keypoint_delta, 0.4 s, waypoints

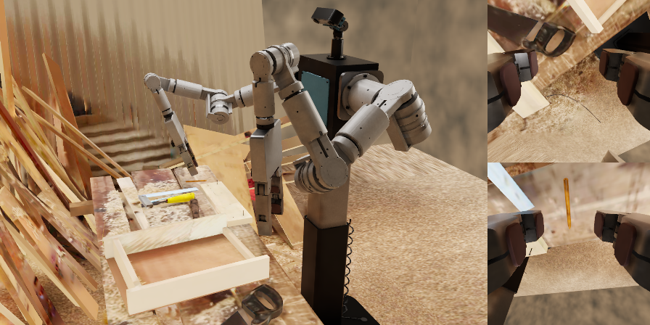R -233 843 2217, 38 93 2, -4 -1 100, 87. L 78 642 1278, 7 100 5, 36 -7 93, 102. Camera 908, 0 34 94, 100 0 0

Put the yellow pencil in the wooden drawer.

R498505499506499487499500515
